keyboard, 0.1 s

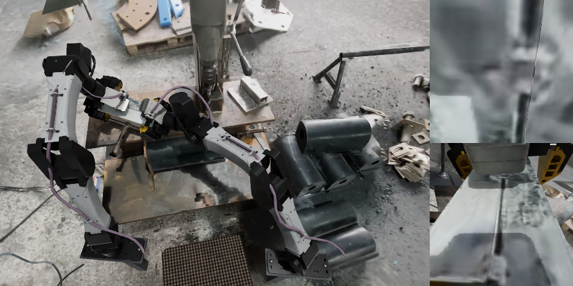R -224 628 540, -88 28 39, 28 -36 89, 75. L -352 615 594, 16 91 37, -31 41 -86, 93. Camera 885, 1 82 57, 100 -1 0

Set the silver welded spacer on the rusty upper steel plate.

R> x41 L> a2 r7 s2 i1 q1
